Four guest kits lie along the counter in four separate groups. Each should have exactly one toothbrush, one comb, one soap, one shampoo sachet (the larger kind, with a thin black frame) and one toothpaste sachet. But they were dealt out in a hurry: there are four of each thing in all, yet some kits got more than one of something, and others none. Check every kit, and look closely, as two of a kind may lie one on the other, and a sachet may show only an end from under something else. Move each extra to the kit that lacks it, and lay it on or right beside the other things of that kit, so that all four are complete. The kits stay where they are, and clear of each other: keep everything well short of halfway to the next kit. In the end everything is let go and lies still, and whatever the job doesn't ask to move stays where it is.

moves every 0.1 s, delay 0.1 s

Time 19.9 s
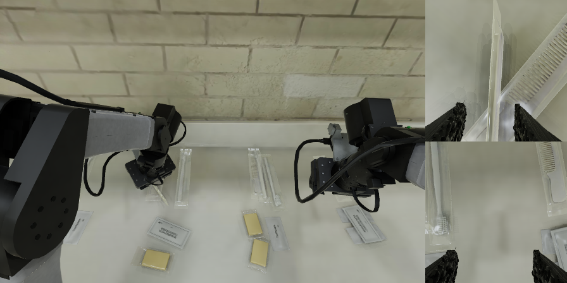C544 R564611331503590544600501492060 L460634351475592530580502561039

R479495475503510499500
R478496474502511499500
R471497470502510499500
R481496475502510500500
R484497474502511500500
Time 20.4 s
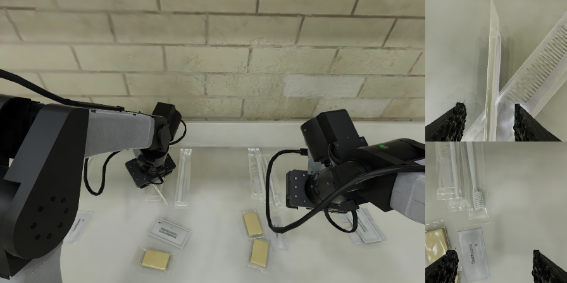C544 R551611323505589544599500488060 L460633351475592530580502561039

R482497473502512499500
R474498469502510499500
R484497475502510499500
R488502477502512499500
R486506477502512499500
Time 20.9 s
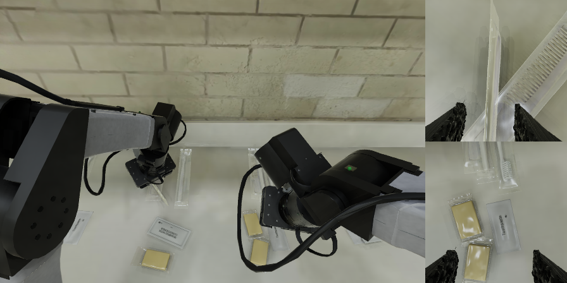C544 R537611313507589544598501482060 L460633351475592530580502561039

R478511474502511499500
R488510481501510499500
R500517488502510498500
R507521493502508498500
R507525494502506498500
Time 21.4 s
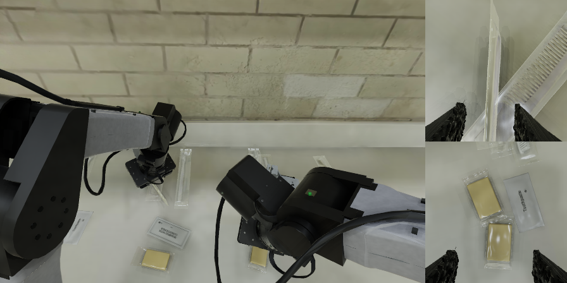C544 R529615306511590543597501474060 L460633351475592530580502561039

R502522498503504499500
R499514502505503501500
R499511504505502501500
R500509504505501501500
R501509503504501501500
